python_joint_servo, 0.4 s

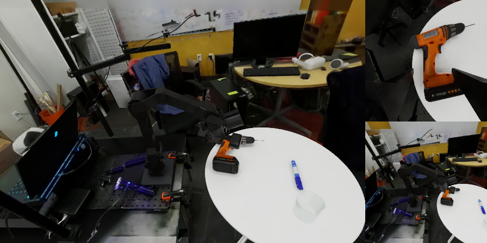R joints 5 94 58 -42 -19 -57, 314 86 115, 18 34 -92, 90 -44 1, 79. Camera 259 -464 706, -15 77 -62, 98 5 -16
arm.servo_j([0.096, 1.633, 1.017, -0.737, -0.330, -0.988])
arm.gripper.move(0.079)

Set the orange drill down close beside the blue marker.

arm.servo_j([0.108, 1.657, 1.021, -0.736, -0.325, -1.011])
